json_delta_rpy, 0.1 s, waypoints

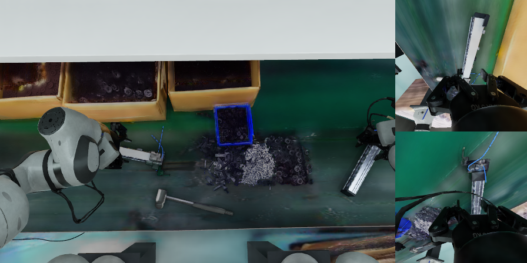R 389 -531 90, -11 10 -99, -64 -77 0, 65. L 398 243 92, -4 -26 -96, 99 -10 -1, 63. Camera 241 17 1059, 22 0 -98, -1 -100 0

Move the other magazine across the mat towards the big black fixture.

{"right": {"position": {"x": 0.4, "y": -19.6, "z": -3.3}, "rotation": {"roll": -0.4, "pitch": 0.0, "yaw": 1.9}}, "left": {"position": {"x": -0.7, "y": -5.7, "z": -5.2}, "rotation": {"roll": -0.6, "pitch": -0.2, "yaw": -3.1}, "grip": 0.71}}
